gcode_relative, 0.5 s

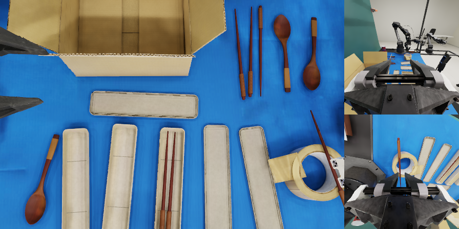R -101 -315 112, -9 14 -99, -26 95 15, 16. L -3 180 298, -1 -100 -1, -100 1 3, 61. Camera -135 12 681, 21 -2 -98, 1 -100 2

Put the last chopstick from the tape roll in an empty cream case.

T1 G91 G1 X-0.7 Y-0.1 Z-38.4 A-6.8 B-4.5 C0.3 S16.4
